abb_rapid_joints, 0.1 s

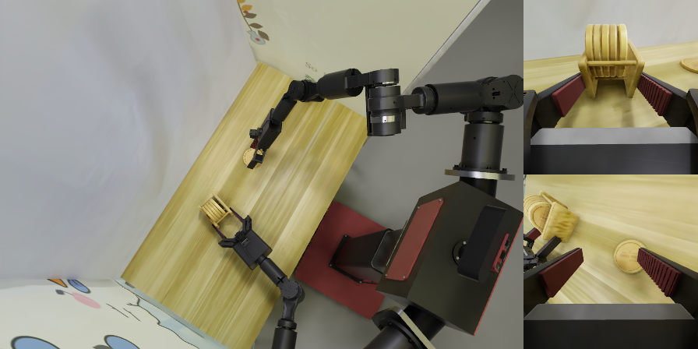R joints 21 101 -93 -75 -84 36 -67, 557 -56 74, 17 49 -85, 36 -84 -41, 85. L joints 77 80 -41 -94 49 54 -87, 541 182 39, 88 -27 -38, -29 -96 0, 75. Camera 340 247 1478, 11 -19 -98, -87 -49 0
T_ROB_R: MoveAbsJ [20.8,100.7,-93.0,-74.6,-83.7,36.1,-66.8], vmax, fine, tool0;
T_ROB_R: g_MoveTo 84.5;
T_ROB_L: MoveAbsJ [77.3,79.7,-41.1,-94.3,49.1,53.8,-87.2], vmax, fine, tool0;
T_ROB_L: g_MoveTo 75.1;

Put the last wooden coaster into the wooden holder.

T_ROB_R: MoveAbsJ [18.6,103.5,-98.7,-67.3,-100.9,37.6,-70.6], vmax, fine, tool0;
T_ROB_R: g_MoveTo 85.6;
T_ROB_L: g_MoveTo 68.7;
